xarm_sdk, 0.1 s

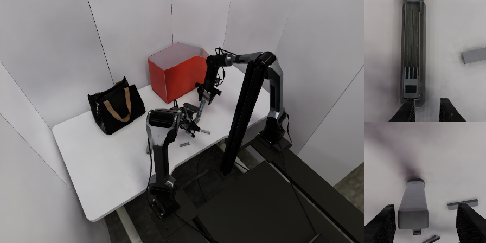R 322 -141 107, -16 29 -94, -90 -43 3, 49. L 248 9 59, 17 -40 -90, -91 -41 1, 19. Camera -331 437 992, 53 -35 -78, -55 -84 0
right.set_servo_cartesian([322.2, -140.9, 107.1, 178.5, 19.1, -65.3])
right.set_gripper_position(414)
left.set_servo_cartesian([247.7, 9.3, 58.6, 179.4, -26.1, -65.5])
left.set_gripper_position(158)

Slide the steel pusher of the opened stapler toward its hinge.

right.set_servo_cartesian([328.0, -135.1, 102.0, 179.3, 18.4, -65.6])
left.set_servo_cartesian([247.7, 9.5, 58.6, 179.4, -26.1, -65.5])
left.set_gripper_position(160)
